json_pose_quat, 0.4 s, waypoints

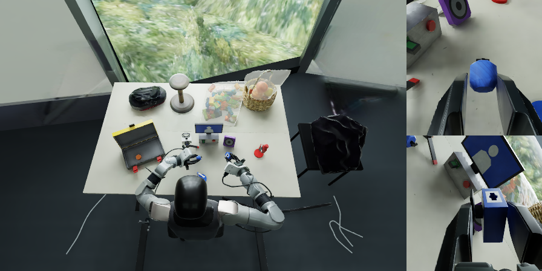R 286 -166 160, 83 48 -30, 54 -50 68, 28. L 310 -1 84, 33 -86 -40, -92 -38 6, 23. Camera -144 -41 1193, 47 1 -88, 1 -100 0
{"right": {"position": [0.286, -0.166, 0.160], "rotation": [0.079, 0.639, 0.492, 0.586], "gripper": 0.028}, "left": {"position": [0.310, -0.001, 0.084], "rotation": [0.326, 0.704, -0.450, 0.443], "gripper": 0.023}}

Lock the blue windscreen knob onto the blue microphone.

{"right": {"position": [0.302, -0.127, 0.162], "rotation": [0.271, 0.400, 0.693, 0.535], "gripper": 0.000}, "left": {"position": [0.302, -0.025, 0.120], "rotation": [0.375, 0.703, -0.346, 0.495], "gripper": 0.000}}
